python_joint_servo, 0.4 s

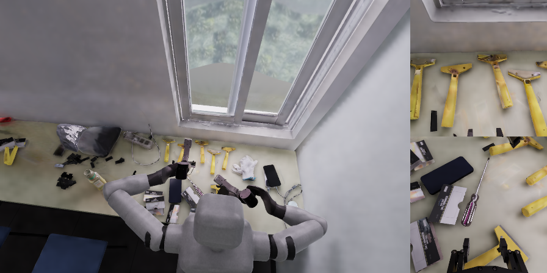R joints 36 52 -67 -132 65 47 -18, 305 3 126, 35 62 -71, 87 -50 0, 47. L joints -77 56 95 -117 -124 15 63, 467 176 139, 60 -4 -80, -4 -100 2, 37. Camera -99 48 1328, 54 3 -84, 8 -100 1
right.servo_j([0.637, 0.911, -1.170, -2.310, 1.138, 0.823, -0.320])
right.gripper.move(0.047)
left.servo_j([-1.351, 0.971, 1.652, -2.045, -2.165, 0.270, 1.103])
left.gripper.move(0.037)

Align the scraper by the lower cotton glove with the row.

left.servo_j([-1.382, 1.098, 1.652, -2.153, -2.140, 0.323, 1.080])
left.gripper.move(0.038)
